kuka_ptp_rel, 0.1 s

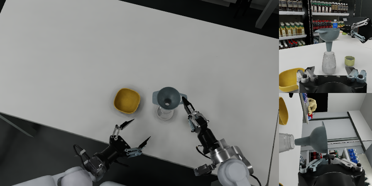R joints -49 47 -11 105 -48 4 6, 519 -4 177, 69 72 7, -1 -9 100, 2. L joints 79 -30 7 -127 -37 -2 -23, 401 107 90, 84 -48 -26, -50 -87 0, 82. Camera 151 36 1272, 30 9 -95, 29 -96 0

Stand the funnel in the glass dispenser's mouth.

R: PTP_REL {A1 -0.28, A2 0.59, A3 -0.52, A4 -1.56, A5 -0.85, A6 0.43, A7 1.41}
R: GRIP(0.0)
L: GRIP(82.5)
